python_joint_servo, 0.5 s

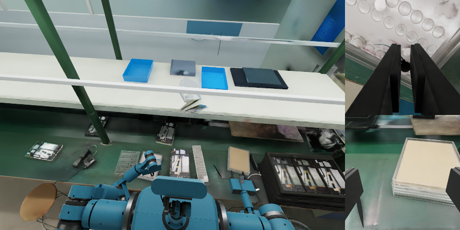R joints 70 -90 77 116 -31 -29 -153, 387 -429 140, 94 -2 -34, -2 -100 2, 72. L joints -105 -97 147 -113 -11 127 -88, 357 185 66, 0 1 -100, 41 -91 -1, 8. Camera -111 16 1252, 67 4 -74, 8 -100 2
right.servo_j([1.220, -1.577, 1.337, 2.028, -0.545, -0.510, -2.679])
right.gripper.move(0.072)
left.servo_j([-1.832, -1.692, 2.561, -1.967, -0.190, 2.210, -1.529])
left.gripper.move(0.008)

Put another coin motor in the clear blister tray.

left.servo_j([-1.868, -1.556, 2.437, -2.073, -0.305, 2.240, -1.386])
left.gripper.move(0.001)
